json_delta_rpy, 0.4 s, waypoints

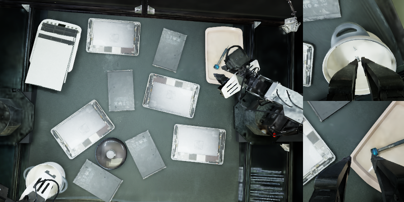R 163 -297 92, 44 37 -82, 64 -77 0, 31. L -229 303 58, -1 -1 -100, -82 57 0, 4. Camera 6 -12 840, 7 -6 -100, 0 -100 6

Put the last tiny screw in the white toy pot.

{"right": {"position": {"x": 0.0, "y": -0.1, "z": 0.0}, "rotation": {"roll": 0.1, "pitch": 0.0, "yaw": 0.0}, "grip": 0.50}, "left": {"position": {"x": 0.1, "y": 2.3, "z": -21.1}, "rotation": {"roll": 0.7, "pitch": -1.0, "yaw": -0.2}, "grip": 0.00}}
